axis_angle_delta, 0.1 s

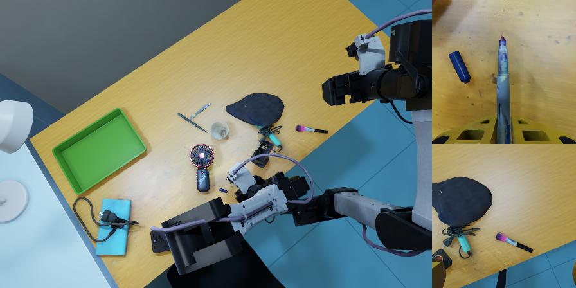R 280 -246 307, 48 5 -88, 9 -100 -2, 87. L 103 23 39, 28 30 -91, 55 -83 -10, 7. Camera 48 107 868, 25 -4 -97, -18 -98 -1

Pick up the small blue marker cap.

right position: 0.4 2.6 -0.5; rotation: -0.16 -0.10 0.98 3.4; gripper: 8.4
left position: -0.8 0.5 4.6; rotation: -0.60 0.59 -0.54 5.8; gripper: 0.0
